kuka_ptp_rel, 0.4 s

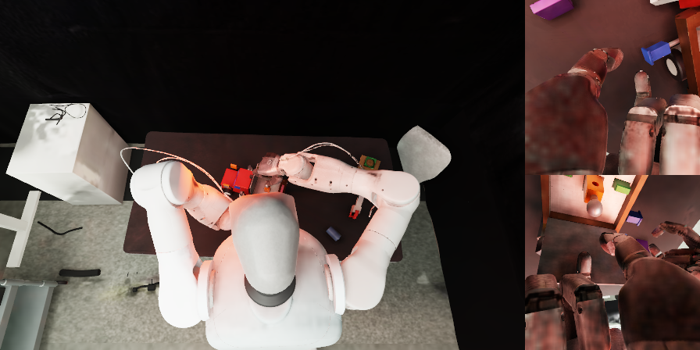R joints 98 -37 -18 101 -105 11 0, 416 -7 167, 1 9 -100, -74 -67 -7, 20, tips -50 -78 195, -47 -106 196, -28 -77 96, -8 -81 90, 9 -89 81. L joints 133 -9 -74 128 -131 -11 -25, 300 76 90, 49 13 -86, 9 -99 -10, 24, tips -51 77 194, -50 109 194, -29 79 95, -10 81 92, 9 88 82. Camera -14 21 1248, 38 -2 -92, -5 -100 0

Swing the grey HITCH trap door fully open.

R: PTP_REL {A1 -0.15, A2 2.17, A3 0.71, A4 0.32, A5 1.30, A6 1.81, A7 -4.99}
R: GRIP(26.2)
R: SET_thumb({thumb_x -1.1, thumb_y 1.8, thumb_z 0.8})
R: SET_index({index_x -0.5, index_y -1.2, index_z 0.5})
L: PTP_REL {A1 -0.64, A2 -2.07, A3 0.92, A4 0.00, A5 -1.01, A6 1.45, A7 1.37}
L: GRIP(26.6)
